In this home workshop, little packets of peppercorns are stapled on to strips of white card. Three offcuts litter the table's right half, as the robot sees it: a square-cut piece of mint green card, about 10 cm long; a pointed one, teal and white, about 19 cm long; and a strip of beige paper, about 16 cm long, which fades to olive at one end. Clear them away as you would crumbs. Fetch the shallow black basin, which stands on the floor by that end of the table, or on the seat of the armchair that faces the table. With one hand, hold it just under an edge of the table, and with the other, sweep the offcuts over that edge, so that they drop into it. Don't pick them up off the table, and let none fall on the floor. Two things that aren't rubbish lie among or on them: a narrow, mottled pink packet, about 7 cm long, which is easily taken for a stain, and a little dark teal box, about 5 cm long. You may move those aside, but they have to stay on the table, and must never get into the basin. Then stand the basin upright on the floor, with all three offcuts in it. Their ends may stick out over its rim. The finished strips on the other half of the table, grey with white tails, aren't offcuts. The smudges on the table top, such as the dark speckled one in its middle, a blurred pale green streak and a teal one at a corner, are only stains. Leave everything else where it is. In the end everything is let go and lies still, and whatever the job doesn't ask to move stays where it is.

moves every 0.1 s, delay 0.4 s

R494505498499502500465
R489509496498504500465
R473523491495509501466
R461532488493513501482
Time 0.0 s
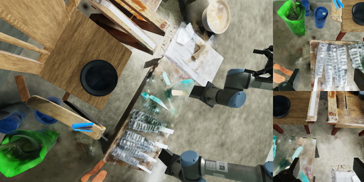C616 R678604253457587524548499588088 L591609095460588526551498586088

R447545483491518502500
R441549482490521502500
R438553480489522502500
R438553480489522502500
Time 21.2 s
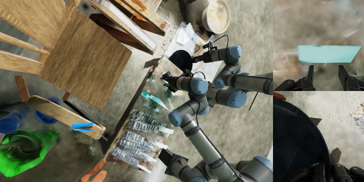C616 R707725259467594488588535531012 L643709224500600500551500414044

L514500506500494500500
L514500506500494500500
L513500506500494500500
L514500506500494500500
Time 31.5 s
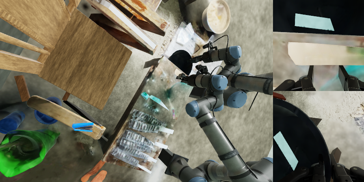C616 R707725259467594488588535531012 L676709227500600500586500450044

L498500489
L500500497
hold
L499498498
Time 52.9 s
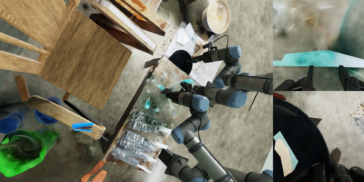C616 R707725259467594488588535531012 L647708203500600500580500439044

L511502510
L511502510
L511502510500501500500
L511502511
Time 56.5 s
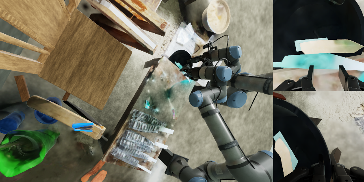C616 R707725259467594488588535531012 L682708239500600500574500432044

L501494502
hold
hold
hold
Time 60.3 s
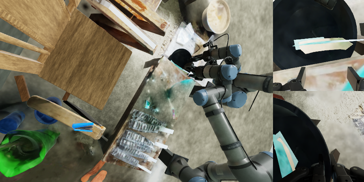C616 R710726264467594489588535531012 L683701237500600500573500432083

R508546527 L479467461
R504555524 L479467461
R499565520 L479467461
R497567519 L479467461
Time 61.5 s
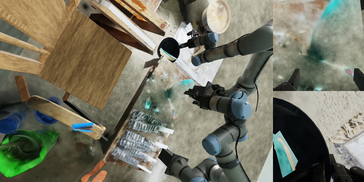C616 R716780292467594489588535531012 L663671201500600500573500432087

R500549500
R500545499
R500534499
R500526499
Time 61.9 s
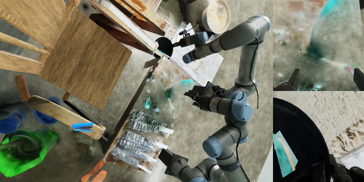C616 R715801296467594489588535531012 L662671200500600500573500432087

R500516499
R500513499
R500508499
R500505499
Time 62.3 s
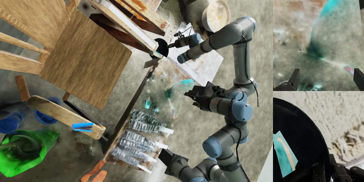C616 R715814296467594489588535531012 L662671200500600500573500432087

R500503499
hold
hold
hold
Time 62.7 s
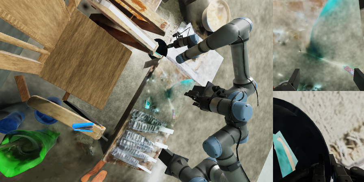C616 R715818296467594489589535531012 L663671200500600500573500432087

hold
R500500499500500500532
R500500500500500500532
R500500500500500500532
R500500500500500500521
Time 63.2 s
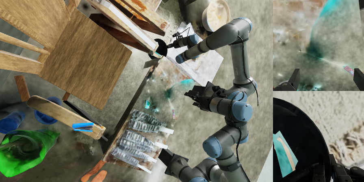C616 R715818296467594489588535531012 L663671200500600500573500432087

R500500500500500500508
hold
hold
hold
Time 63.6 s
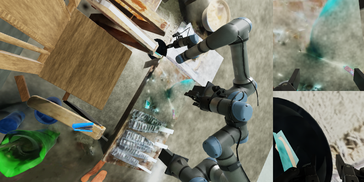C616 R715818296467594489588535531044 L663671200500600500573500432087

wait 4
R501497500
R502493500
R506484502
R507476505
R511467506
R511463506
R512457506500500500540
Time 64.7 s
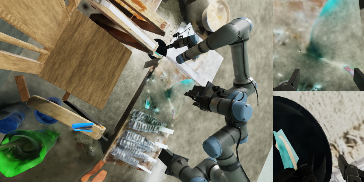C616 R716816295467594488589535531044 L663671200500600500573500432087

R510455506500500500540
R506446505501500500540
R502441504501500501530
R500442502501500500517
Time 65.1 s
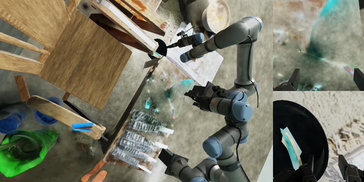C616 R720804297467594488589535531044 L663671200500600500573500432087

R500449502500500500505
R500465501
R499476502
R499489501
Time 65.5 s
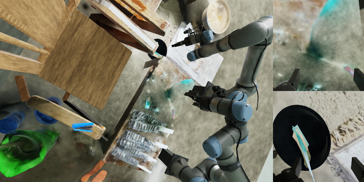C616 R722784297467594488588535531087 L663671200500600500573500432087

R499494502
R500498501
hold
hold
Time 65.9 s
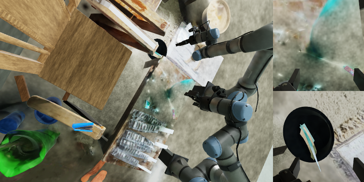C616 R722775298468594488589535531087 L663671200500600500573500432087

R499499502
hold
hold
hold
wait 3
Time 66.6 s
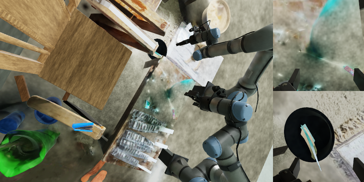C616 R721774298467594488589535531087 L663671200500600500573500432087

hold
hold
hold
hold
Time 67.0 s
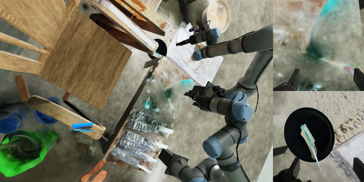C616 R721774298467594488589535531087 L663671200500600500573500432087

hold
hold
hold
hold
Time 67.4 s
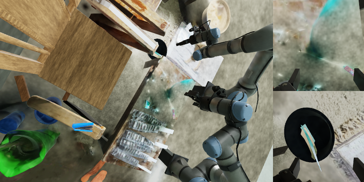C616 R721774298467594488589535531087 L663671200500600500573500432087

done
